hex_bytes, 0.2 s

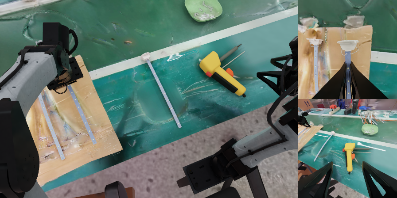R 349 517 331, -62 53 58, 72 8 69, 70. L -249 631 352, -22 92 32, 88 4 48, 9. Camera 695, 3 91 41, 100 -3 0

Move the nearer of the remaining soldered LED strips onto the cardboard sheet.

80080080080080080048181D6AB8C88117F07DCFFF
